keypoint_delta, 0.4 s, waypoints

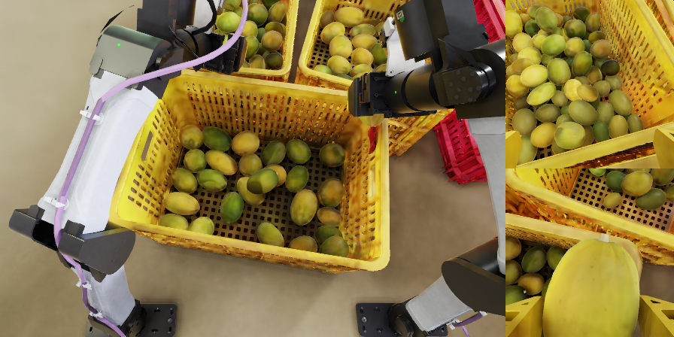R 219 421 297, -2 86 50, 100 -1 6, 59. L -72 425 431, 28 61 74, 94 0 -35, 86. Camera 753, 0 93 36, 100 0 0

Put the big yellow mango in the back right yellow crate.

R539481516501487520492488521 L499498499504498499496499502
